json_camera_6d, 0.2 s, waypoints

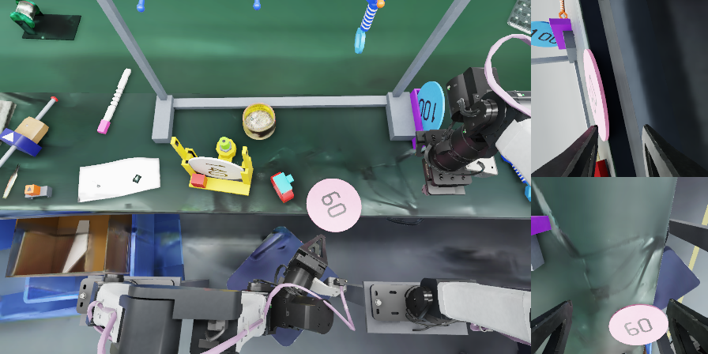R 327 -11 621, 3 30 95, 1 95 -30, 75. L 119 154 696, 49 -63 60, -20 59 78, 35. Camera 715, -2 -30 -95
{"right": {"position": [0.327, -0.011, 0.621], "rotation": [1.000, -0.020, -0.023, 0.012, 0.955, -0.296], "gripper": 0.075}, "left": {"position": [0.119, 0.154, 0.696], "rotation": [0.847, 0.506, -0.163, -0.202, 0.590, 0.782], "gripper": 0.035}}

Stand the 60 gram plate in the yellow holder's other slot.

{"right": {"position": [0.327, -0.011, 0.621], "rotation": [1.000, -0.019, -0.022, 0.012, 0.956, -0.295], "gripper": 0.076}, "left": {"position": [0.121, 0.151, 0.694], "rotation": [0.854, 0.491, -0.171, -0.180, 0.587, 0.789], "gripper": 0.036}}
